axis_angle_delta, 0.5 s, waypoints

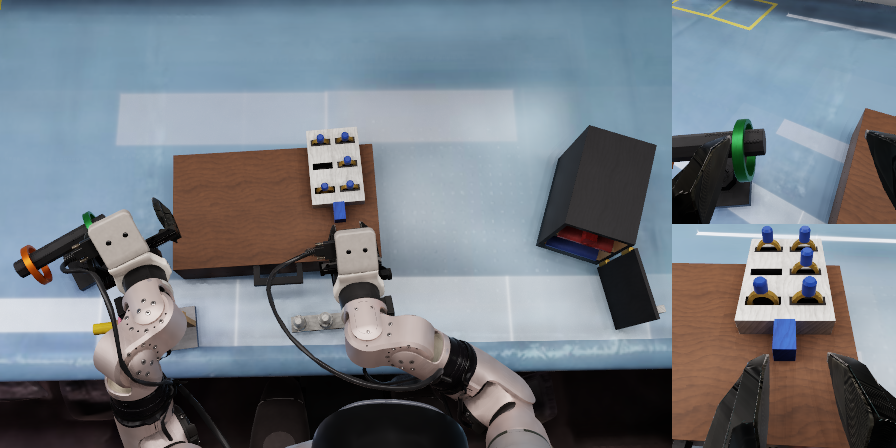R 319 15 105, 88 10 -47, 11 -99 0, 32. L 319 301 156, 78 42 -47, 47 -88 0, 83. Camera 98 33 940, 27 0 -96, 0 -100 0

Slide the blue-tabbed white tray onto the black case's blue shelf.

right position: 0.1 0.7 -0.7; rotation: -0.87 0.41 0.26 0.3; gripper: 3.3
left rotation: -0.89 -0.30 -0.33 0.1; gripper: 8.4
